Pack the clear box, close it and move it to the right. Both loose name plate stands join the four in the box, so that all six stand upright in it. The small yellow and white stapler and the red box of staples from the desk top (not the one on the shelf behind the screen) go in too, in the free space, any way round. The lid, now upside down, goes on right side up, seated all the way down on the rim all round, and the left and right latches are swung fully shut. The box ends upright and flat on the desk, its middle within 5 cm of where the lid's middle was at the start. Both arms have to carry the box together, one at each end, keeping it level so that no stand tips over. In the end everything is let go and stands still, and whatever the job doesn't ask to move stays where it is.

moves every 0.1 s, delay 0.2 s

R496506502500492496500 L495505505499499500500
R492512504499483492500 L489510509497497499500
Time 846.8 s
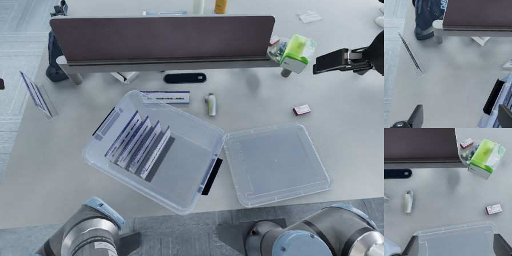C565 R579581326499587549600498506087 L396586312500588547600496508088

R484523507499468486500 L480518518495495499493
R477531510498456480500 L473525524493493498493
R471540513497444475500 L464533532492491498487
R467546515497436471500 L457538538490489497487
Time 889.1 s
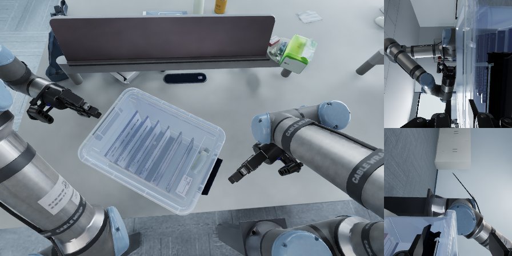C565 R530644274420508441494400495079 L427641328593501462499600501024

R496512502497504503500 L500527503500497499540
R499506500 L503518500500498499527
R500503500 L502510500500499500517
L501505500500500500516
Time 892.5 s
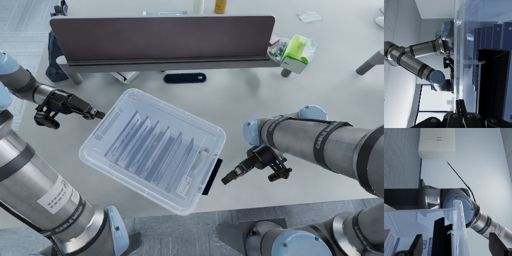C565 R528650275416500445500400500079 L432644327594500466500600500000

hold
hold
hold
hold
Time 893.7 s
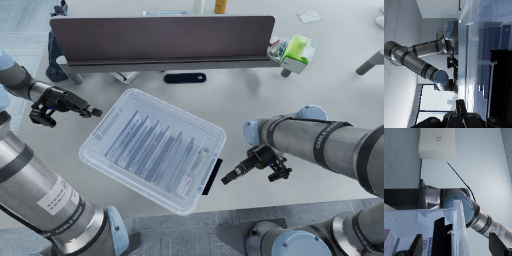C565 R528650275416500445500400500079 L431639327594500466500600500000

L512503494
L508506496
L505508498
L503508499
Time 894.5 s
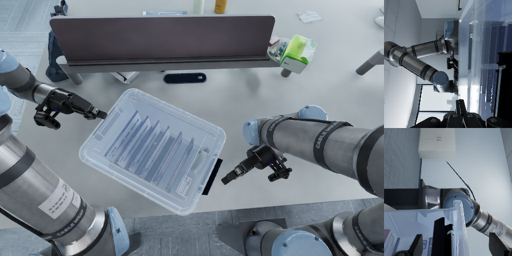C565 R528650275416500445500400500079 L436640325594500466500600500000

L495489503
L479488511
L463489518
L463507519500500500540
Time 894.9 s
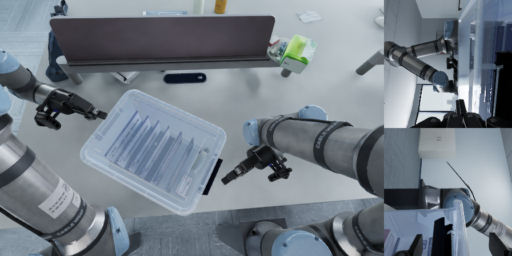C565 R528650275416500445500400500079 L435640325594500466500600500000

L467526517500500500540
L480536510500500500540
L492541505500500500540
L498532502500500500540
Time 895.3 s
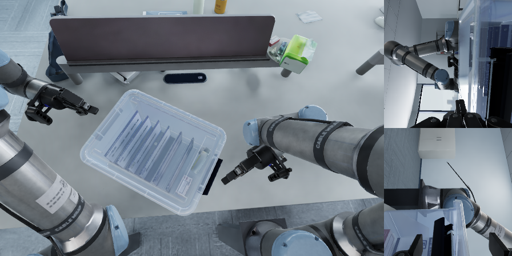C565 R528650275416500445500400500079 L427641329594500466500600500015

L501522500500500500540
L501513500500500500540
L501506500500500500539
L501503500500500500526
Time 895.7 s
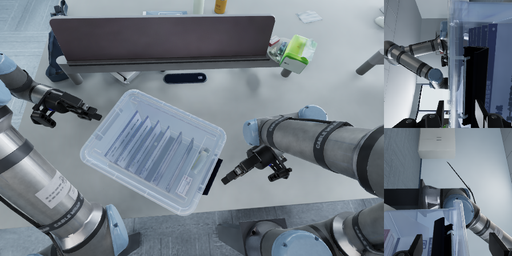C565 R528650275416500445500400500079 L426648330594500466500600500054

L501502500500500500511
hold
hold
hold
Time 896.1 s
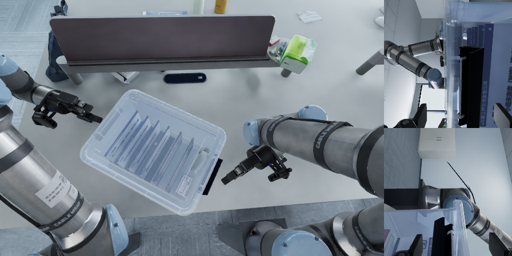C565 R528650275416500445500400500079 L426649330594500466500600500080

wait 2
L509499495
L519499491
L527499487
L532498485
L531499485
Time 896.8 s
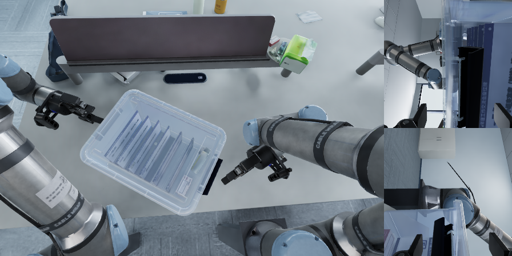C565 R528650275416500445500400500079 L429650328594500466500600500080

L528499486
R490500504 L520499490
R481501509 L513499494
R474501512 L506494497
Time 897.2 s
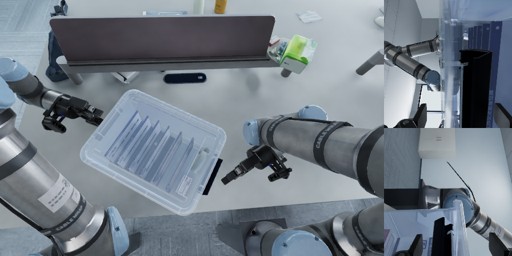C565 R528650275416500445500400500079 L436650325594500466500600500080

R470501515 L502490499
R471501514 L495489502
R474501513 L490488504
R481500509 L486488506
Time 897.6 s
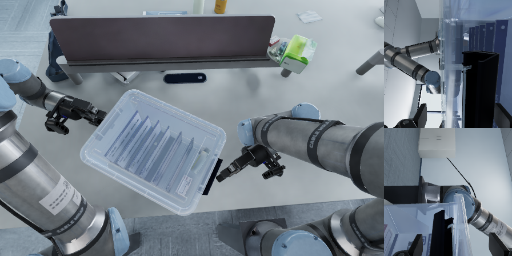C565 R523650278416500445500400500079 L438649324594500466500600500080

R487500506 L484487507
R494496503 L484486507
R498491501 L484485507
R504490499 L485484507
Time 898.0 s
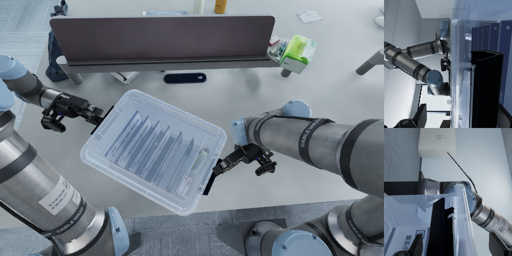C565 R518650280416500445500400500079 L435646325594500466500600500080

R508489497 L486483506
R512488495 L489482505
R514488494 L493480503
R514487493 L497480501
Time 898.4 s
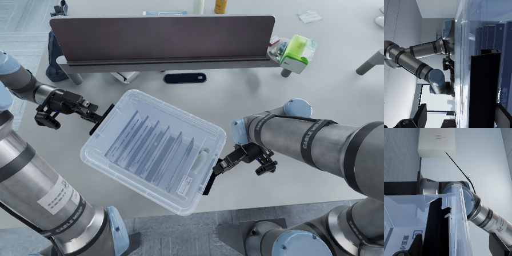C565 R519648280416500445500400500079 L432642327594500466500600500080

R514486493 L501480499
R512485494 L505483497
R511483495 L509486495
R508482496 L508490496
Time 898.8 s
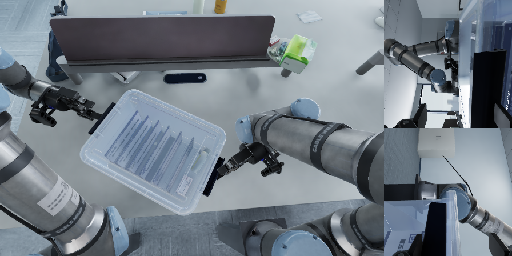C565 R522645279416500445500400500079 L432638327594500466500600500080

R505481497 L506494497
R501480500 L496500501
R498480502 L488504505
R493483504 L485515506500500500484
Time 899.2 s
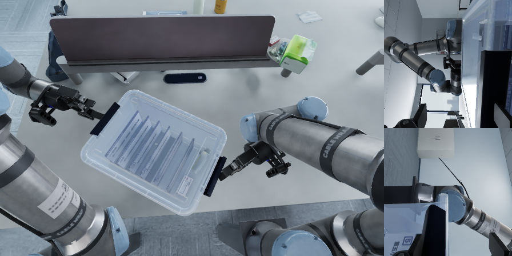C565 R524641277416500445500400500079 L434636326594500466500600500080

R489487506 L483526507500500500484
R490491505 L485531506500500500476
R492494504 L488532505500500500476
R502500500 L491524503500500500490
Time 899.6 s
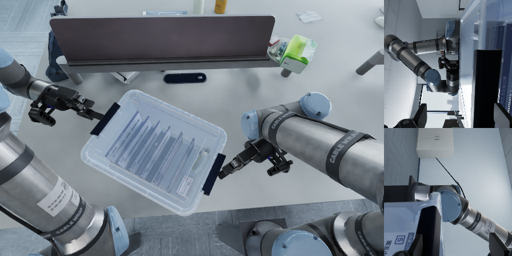C565 R522637278416500445500400500079 L431640327594500466500600500066

R511504497 L493516502500500500492
R513516498500500501485 L495509501
R514526499500500501484 L496505501
R511531500500500500476 L497502501
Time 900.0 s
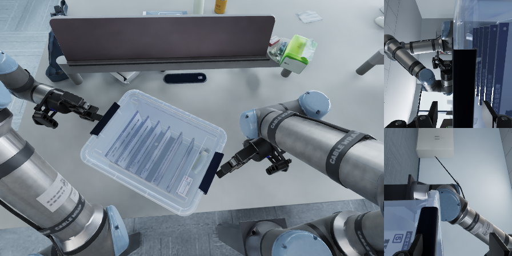C565 R523637278416500445500400500079 L429645328594500466500600500056

R509532502500500500476 L497501501
R506524502500500500490 L498501501
R504516501500500500492 L498500500
R502509501
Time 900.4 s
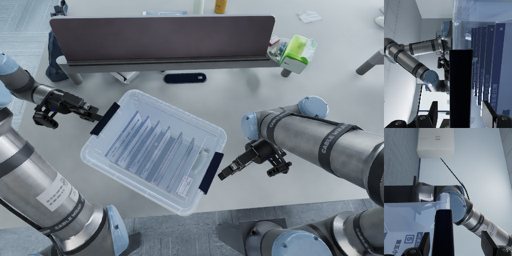C565 R526644278416500445500400500056 L429646328594500466500600500056

R501504500
R501502500
hold
hold
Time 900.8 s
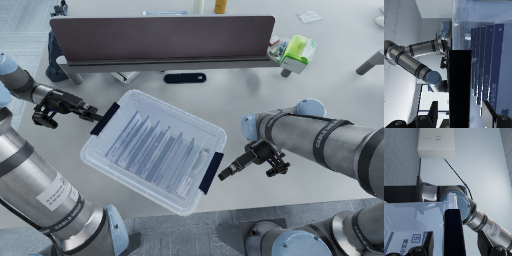C565 R526646279416500445500400500055 L428646328594500466500600500056

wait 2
R493500503 L508500497
R486500506 L515500493
R480500509500500500494 L521500491501500500494
R476499512500500500494 L524500489501500500494
R481499510500500500494 L519500491501500500494
R486499507 L513500494
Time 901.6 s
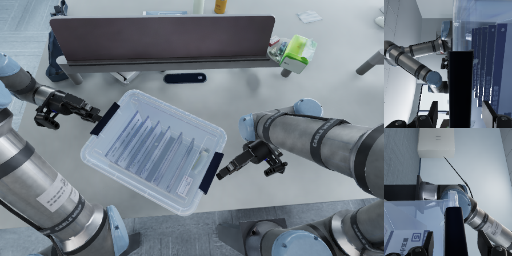C565 R524647279416500445500400500055 L431646327594500466500600500056

R491499504500500500460 L508500497500500500460
R495500503500500500460 L504500498500500500460
R497500502500500500460 L502500499500500500460
R498500501
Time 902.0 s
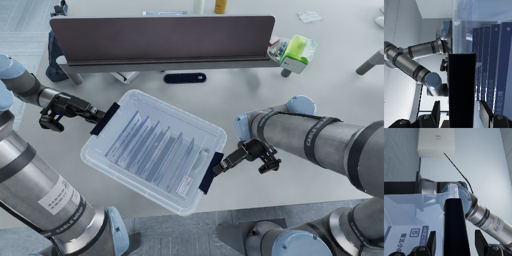C565 R520647281416500445500400500050 L435646325594500466500600500050

R499500501500500500464 L501500500500500501465
R499499501500500500469 L501499500500500500470
R499499501500500500469 L501499500500500500470
R499499501500500500469 L501499500500500500470
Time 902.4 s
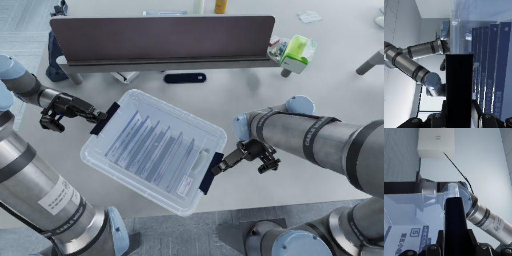C565 R520647281416500445500400500031 L435646325594500466500600500031

R499493501 L501493500
R499487502 L501487499
R505477502 L505477499
R510469503 L510469499
R527472506501499500490 L526471498500498500490
R543477508501497500490 L540476497500497500490
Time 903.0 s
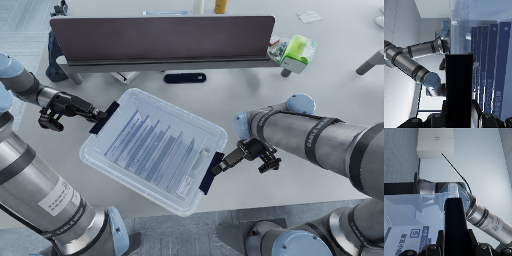C565 R520644281417500445500400501031 L436643325594500467500600501031

R562484510500496500490 L557484495499496500490
R576490512500495500490 L570490494499495500490
R588495514500495500490 L581494493499494500490
R595497514500494500490 L588497493499494500490
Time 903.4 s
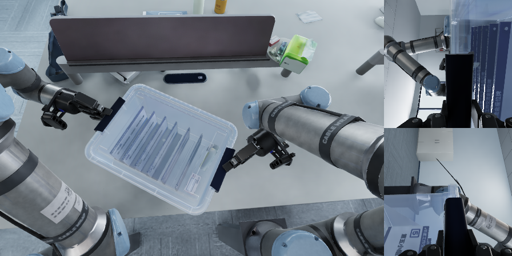C565 R531638283418500442500400500031 L446638324595501469500600501031

R599499515500494500490 L592498492500494499490
R602499515500494500490 L595499492500494499490
R603500515500494500490 L596499491500494499490
R603500515500494500490 L597499491500494500490
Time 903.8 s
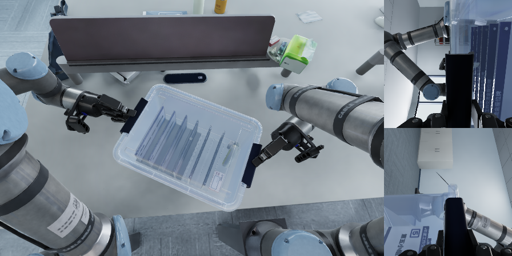C565 R551638286421500439500400501031 L463637323597500474500600500031

R603500515500494500490 L597499490500493500490
R603499514500493500490 L597499490500493500490
R603499514500493500490 L598499490499493500490
R603499514500493500490 L598499490499493500490
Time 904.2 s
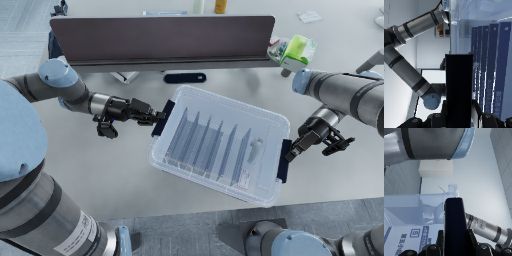C565 R579638290425500434500400500031 L489637321598500480500600501031

R602499514500494500490 L598500490500494500490
R602499515500494500490 L598500490500494500490
R598499514500494500490 L595500491500494500490
R594499514500494500490 L592500491500494500490
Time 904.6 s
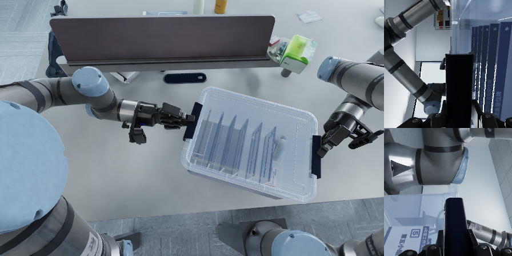C565 R601638292429500430500400500031 L509637320599500485500600500031

R585500512500495500490 L583501492500495500490
R577501511500495500490 L576503492500495500490
R561508509499496501490 L561510494500496500490
R548515507 L548516495
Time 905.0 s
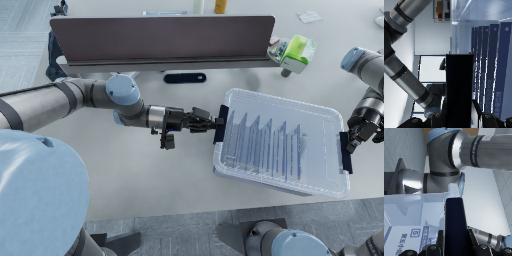C565 R624638296433500426500400500031 L531637318600500491500600500031

R532519505 L533520496
R519521503 L521522498
R510519501 L512520499
R504517500 L507519499
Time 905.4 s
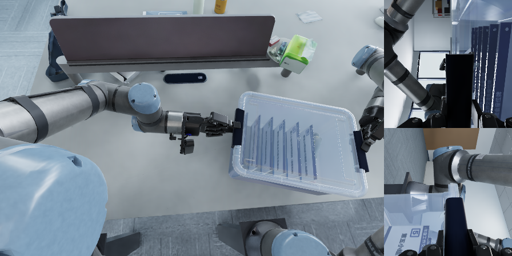C565 R636641297435500424500400500031 L543640316600500494500600500031

R502512500 L504514499
R500508500 L503509499
R499504500500500500521 L502506499500500500522
R499502500500500500521 L502503499500500500522
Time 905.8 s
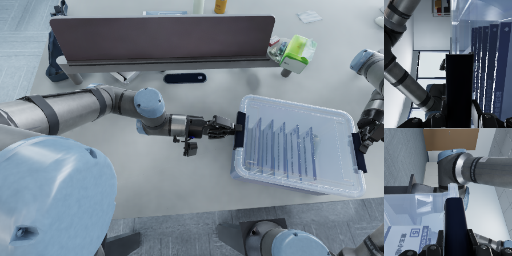C565 R638646297435500424500400500031 L545645316600500494500600500031

R499501500500500500521 L501502499500500500522
R499500500500500500521 L501501499500500500522
R511500498500500500515 L489501502500500500514
R522500495 L478501505
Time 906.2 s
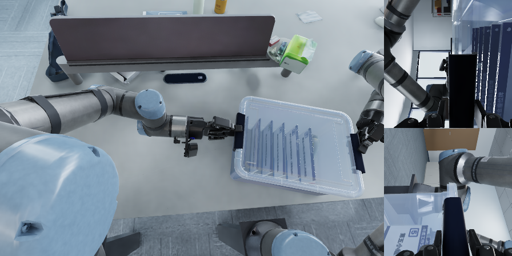C565 R638646298435500424500400500051 L545645316600500494500600500052

R537495493 L463495507
R548489491 L453489509
R545482492 L456482508
R538477492 L462477507
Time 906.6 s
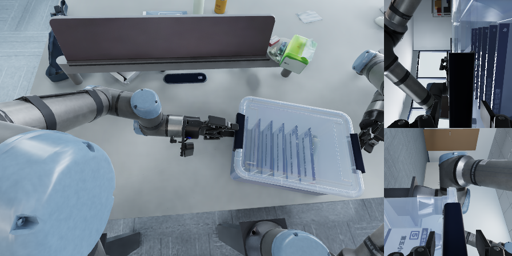C565 R642646297435500424500400500051 L541645317600500494500600500052

R526481494 L474481505
R516486496 L484486503
R509492498 L491492502
R505496499 L496496501
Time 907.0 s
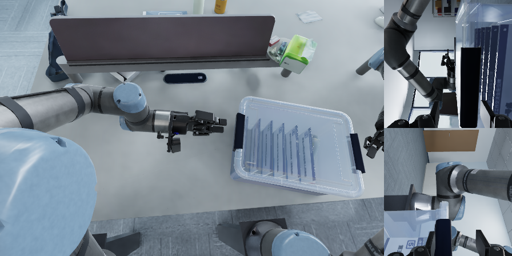C565 R652641295435500424500400500051 L531640319600500494500600500052

R503498499 L498498501
hold
hold
hold
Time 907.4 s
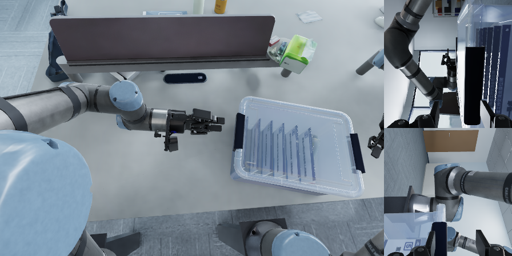C565 R653640295435500424500400500051 L530639319600500494500600500052

hold
hold
hold
hold
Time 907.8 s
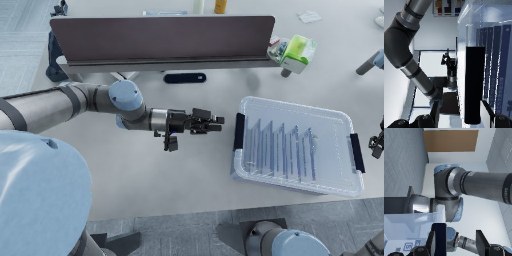C565 R654640295435500424500400500051 L530639319600500494500600500052

hold
hold
hold
hold
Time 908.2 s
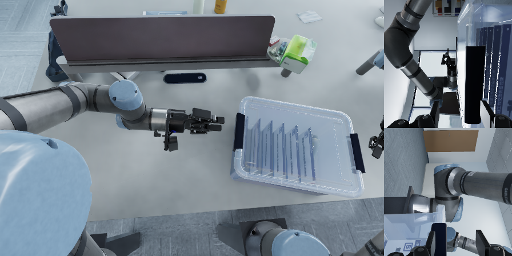C565 R654640295435500424500400500051 L530639319600500494500600500052

hold
hold
hold
hold
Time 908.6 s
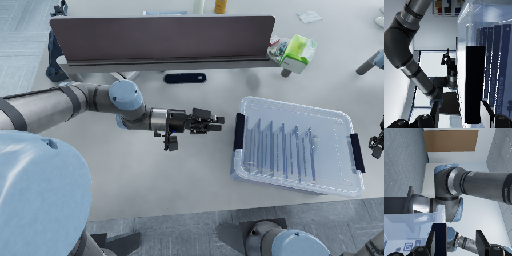C565 R654640295435500424500400500051 L530639319600500494500600500052

done
